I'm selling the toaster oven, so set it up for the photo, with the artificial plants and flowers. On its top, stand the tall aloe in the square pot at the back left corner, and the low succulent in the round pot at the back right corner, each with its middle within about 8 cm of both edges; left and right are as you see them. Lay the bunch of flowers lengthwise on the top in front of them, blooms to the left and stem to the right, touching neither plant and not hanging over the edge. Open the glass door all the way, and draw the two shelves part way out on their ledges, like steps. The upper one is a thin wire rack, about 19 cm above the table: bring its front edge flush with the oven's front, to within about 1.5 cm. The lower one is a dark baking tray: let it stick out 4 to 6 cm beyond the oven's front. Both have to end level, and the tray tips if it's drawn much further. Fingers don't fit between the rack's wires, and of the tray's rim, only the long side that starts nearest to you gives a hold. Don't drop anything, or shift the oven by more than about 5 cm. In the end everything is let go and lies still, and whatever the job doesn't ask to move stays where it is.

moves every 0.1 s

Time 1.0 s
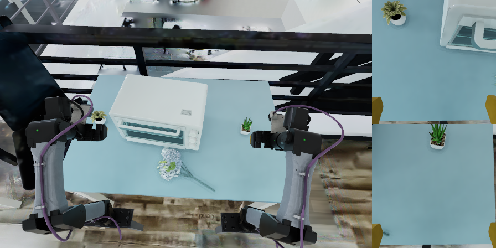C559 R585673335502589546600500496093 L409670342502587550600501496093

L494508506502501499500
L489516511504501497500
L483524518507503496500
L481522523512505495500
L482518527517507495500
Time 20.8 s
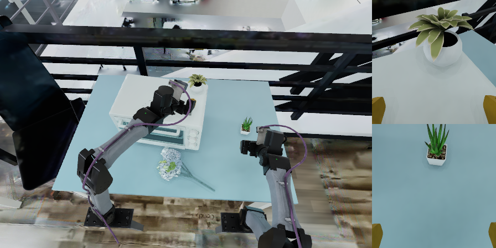C559 R585704345507575566600497492093 L499669389548538579586499449089

R504497519516503497500 L459492481493496501500
R503495519517503497500 L461497479492497502500
R503497519517503497500 L460498476490497502500
R502504517517504498500 L453498472489496502500
R503499515514504498500 L461492476492497501500
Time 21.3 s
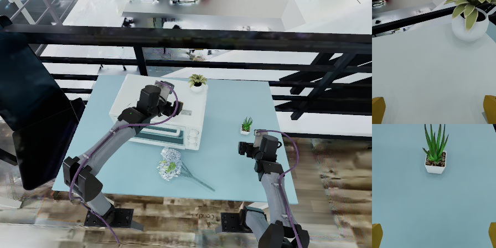C559 R585710349509568573599497490093 L487670385542548577589497454089

R503496517515504498500 L461492474493497501500
R503496518516504498500 L461495472492497502500
R502504517515503498500 L455498469490496502500
R502503514512503498500 L463496474492497502500
R503500516512503498500 L463496473492497501500
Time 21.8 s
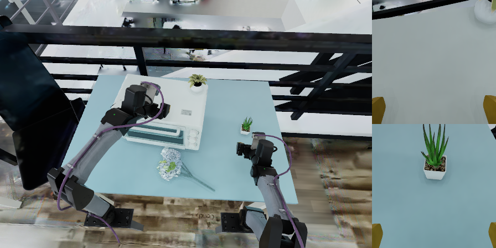C559 R585716351512560579599497488093 L472669379536556575591495460089

R503498517514504498500 L462498470491497502500
R503503516514504499500 L456499468490496502500
R502502513512503499500 L464498471493497502500
R502498513512503499500 L464498470493497502500
R502496515514503499500 L463500469492497503500
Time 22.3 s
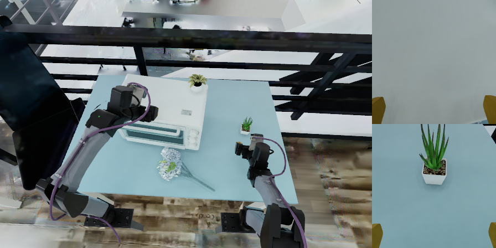C559 R585721355513552584599496486093 L459668372530564571594493467089

R501501514513503499500 L457502467491496504500
R502500511511503499500 L465500471493497503500
R502497511512504499500 L467499469493498503500
R502494512513504499500 L465500468493498503500
R501499511513504500500 L458500466492497504500
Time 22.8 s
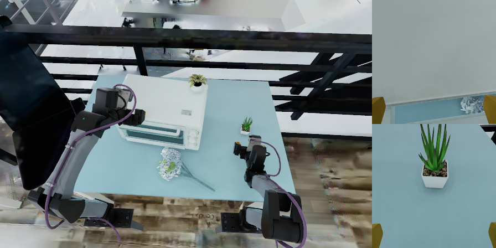C559 R585727357515547587599497485093 L444670365521572566597493476089

R502497509511503500500 L467498470494498504500
R502496509512503500500 L469498468494499504500
R502494510513503500500 L468497467493499503500
R501499509512503500500 L461496464493497503500
R501496507510503500500 L470493469495498503500
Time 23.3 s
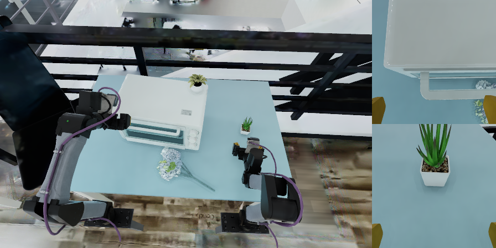C559 R585732359516543589599498483093 L429672358513579560599495485089

R501494511511503500500 L473491467496499503500
R502493513512503500500 L473490467496499503500
R502499512511503500500 L470491467496498503500
R502497511511503500500 L473490468496498503500
R502489509511503500500 L486491474
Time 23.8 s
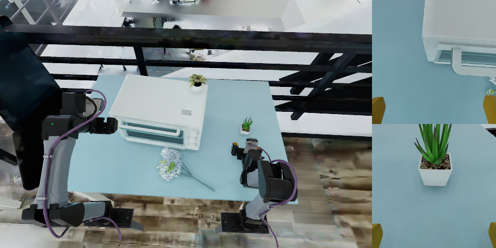C559 R586737361517539590598499482093 L418672352506583555600497493089

R502487513510503500500 L489491476498501502500
R503488515508502500500 L490492478
R503493517506502500500 L488491478500501502500
R503491519507502500500 L490490479500501502500
R503489519508502500500 L494490480
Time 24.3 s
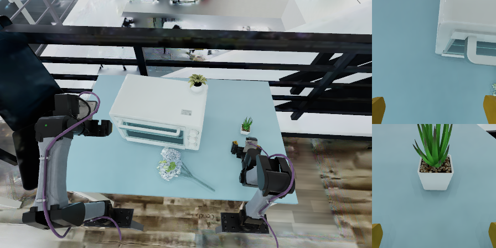C559 R586738364517537591598499482093 L412672348503586552600499496089

R504489517507502500500 L494490481500501501500
R504490517507502500500 L494491482
R504489517507502500500 L494490482500501501500
R504490515506502500500 L496491483
R504490512506502500500 L499490485
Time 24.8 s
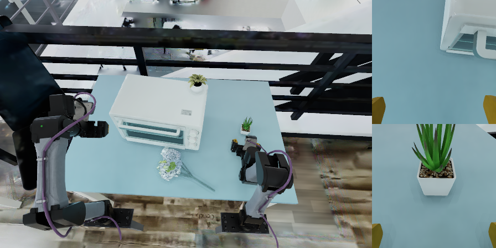C559 R586739367517536592598499482093 L409672346501587550600500498089

R503489510506502500500 L501491486
R503490509506502500500 L501491487
R503489509506502500500 L501491488
R503489509506502500500 L501491488
R503490507505502500500 L502492489
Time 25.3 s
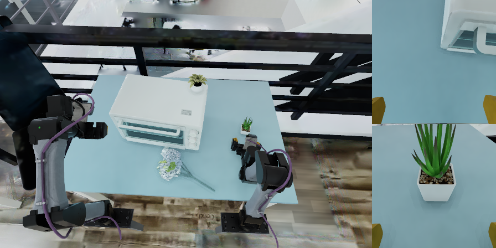C559 R587737369518533593598499481093 L409671344501586550600501496089

R503493504503502500500 L502494492
R502497502 L501498496
L500501500
L500502502
L500502502
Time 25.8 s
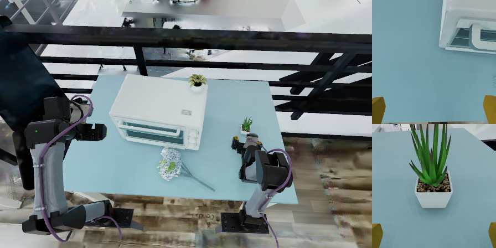C559 R588736370519531593598500480093 L409669342502586551600501495089

L500502502
L500502502
L500502502
L500502502
L500502502
L500501502
L500501502
R500503506 L500501502
R501505514
R503507521
R503510523
R504512523
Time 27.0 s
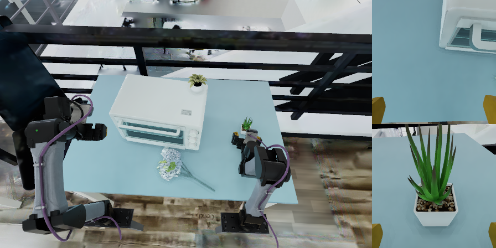C559 R589735378520528594598500480093 L409670342502586551600500495089

R504516522497499500500
R505518520496499500500
R504518519496499500500
R503516515496499500500
R503514512496499500500
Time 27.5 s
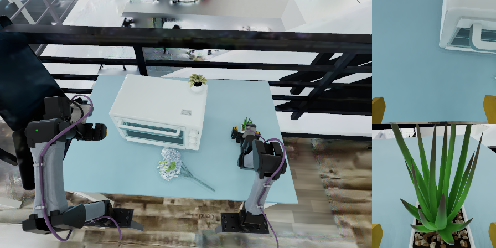C559 R590738387520527594598500480093 L409670342502586551600500495089

R502513505495499500500
R502512501495499501500
R502511498495499500500
R501511497496499500500
R502510497496499500495
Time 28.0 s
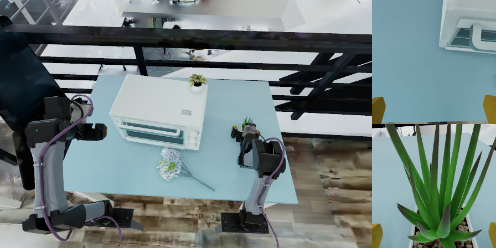C559 R590739389520528594598500480092 L409670342502586551600500495089

R502510497496499500495
R502509498497499500490
R502506498498499500490
R500504499498499500490
R499501500499499500490
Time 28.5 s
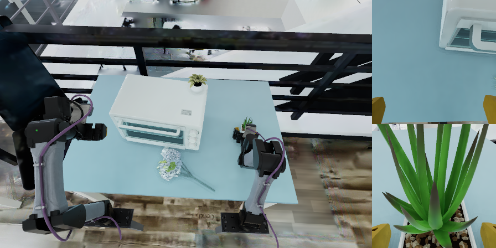C559 R591742388520531593598500479078 L409670342502586551600500495089

R498499500500499500490
R498497501501499500490
R499497501501499500490
R500497501501499500490
R500497501501500500490
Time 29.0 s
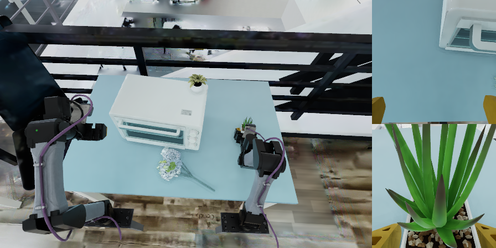C559 R590742388519532593598500480059 L409670342502586551600500495089

R501497500501500500490
R501497500501500499490
R500497500501500500490
R500497500501500500495
R500497500501500500495
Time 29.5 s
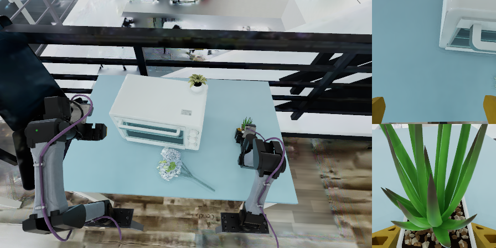C559 R590742388519532593598500480051 L409670342502586551600500495089

R500497500501500500495
R500498500501500500505
R500489500
R500481500
R500470500
R500459500
R500465501
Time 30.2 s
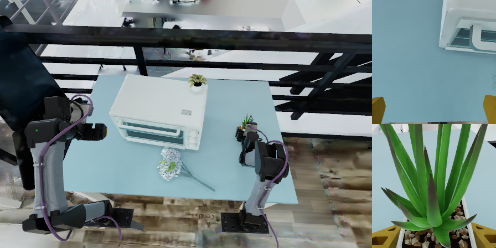C559 R590735388519532593598500480051 L409670342502586551600500495089

R500478500
R500493500
R500497499
R500493501
R501491501
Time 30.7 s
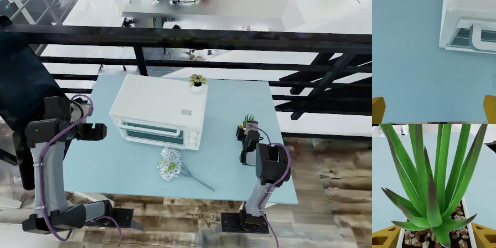C559 R590734387518533592598500480051 L409670342502586551600500495089

R501491501
R501490502
R500491502
R500493501
R500496501
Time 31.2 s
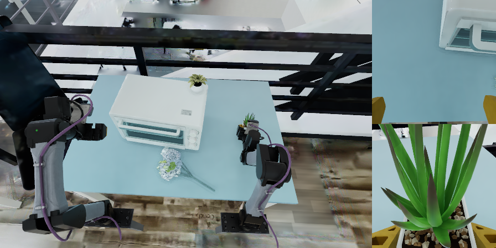C559 R590732388519532593598500480051 L409670342502586551600500495089

R499498501
hold
hold
R497487501
R494475501
R482459499
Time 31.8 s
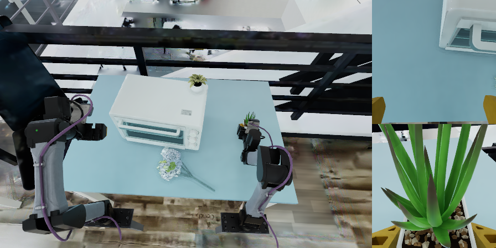C559 R590730387519532593598500480051 L409670342502586551600500495089

R473451498
R461453496
R459461493496501501500
R462469490494503501500
R465472488493505501500
